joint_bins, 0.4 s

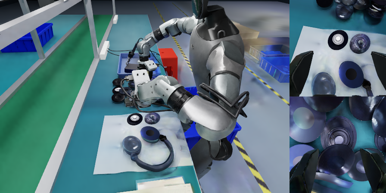R joints -44 -73 58 28 -10 -39 55, 207 -281 58, -9 17 -98, 87 50 1, 55. L joints -41 68 -26 -32 -44 50 -42, 235 67 168, 15 -70 -70, -98 -21 1, 80. Camera 227 576 555, -2 -81 -58, -100 1 1

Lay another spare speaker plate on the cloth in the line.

131 137 131 132 120 132 119 174 128 128 128 128 128 128 128 255
